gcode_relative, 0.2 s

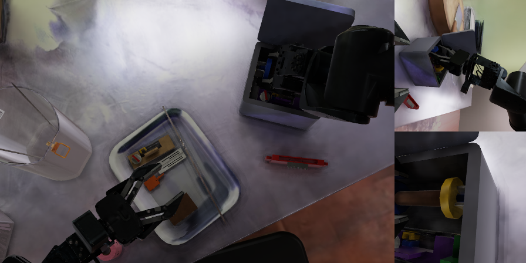R 463 -200 93, 36 15 -92, -84 47 -25, 47. L 290 55 193, 40 -90 -18, -91 -41 0, 53. Camera 206 25 1006, 19 -5 -98, -26 -97 0

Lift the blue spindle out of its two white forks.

T1 G91 G1 X1.2 Y0.6 Z-3.3 A0.0 B0.0 C0.0 S47.7
T2 G91 G1 X0.0 Y0.0 Z0.0 A0.0 B0.0 C0.0 S54.0
